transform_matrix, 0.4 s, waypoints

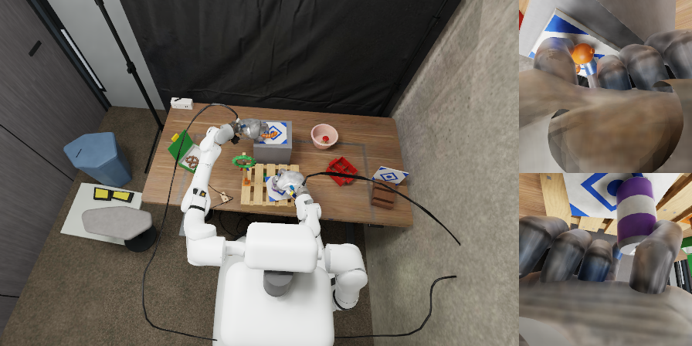R 434 -22 170, 16 48 -86, -95 32 0, 47, tips -51 -142 220, -55 -210 221, -19 -163 136, 2 -167 131, 22 -172 125. L 666 54 224, -13 -56 -82, 97 -22 0, 19, tips -39 148 213, -42 191 217, -11 152 137, 10 155 132, 31 158 127. Camera -179 42 1379, 48 2 -88, 6 -100 1
right matrix: -0.277 -0.947 0.163 0.434 -0.819 0.321 0.476 -0.022 -0.503 -0.001 -0.864 0.170; gripper: 0.047; thumb: -0.051 -0.142 0.220; index: -0.055 -0.210 0.221; middle: -0.019 -0.163 0.136; ring: 0.002 -0.167 0.131; little: 0.022 -0.172 0.125
left matrix: 0.182 0.975 -0.128 0.666 0.797 -0.222 -0.561 0.054 -0.576 0.000 -0.818 0.224; gripper: 0.019; thumb: -0.039 0.148 0.213; index: -0.042 0.191 0.217; middle: -0.011 0.152 0.137; ring: 0.010 0.155 0.132; little: 0.031 0.158 0.127

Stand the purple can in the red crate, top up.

right matrix: -0.277 -0.947 0.162 0.434 -0.819 0.321 0.476 -0.023 -0.503 -0.001 -0.865 0.177; gripper: 0.000; index: -0.055 -0.209 0.221
left matrix: 0.182 0.975 -0.130 0.666 0.796 -0.224 -0.562 0.055 -0.577 -0.001 -0.817 0.232; gripper: 0.000; thumb: -0.039 0.147 0.213
